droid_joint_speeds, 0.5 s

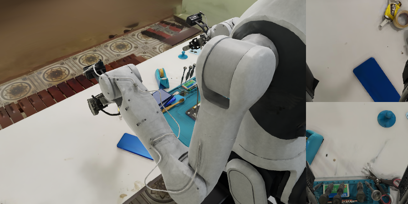R joints -81 -83 78 -117 -92 15 68, 485 -200 173, 77 -3 -64, -2 -100 1, 114. L joints 90 -72 -103 -124 62 -6 -80, 405 330 177, 60 -9 -80, -13 -99 1, 112. Camera -206 626 812, 55 -46 -69, -64 -77 0

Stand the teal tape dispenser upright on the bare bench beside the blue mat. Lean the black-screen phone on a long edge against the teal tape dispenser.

[0.19, -0.25, -0.20, 0.33, -0.28, 0.29, 0.02, 0.10, -0.03, 0.44, 0.39, 0.01, -0.09, 0.68, -0.23, 0.14]
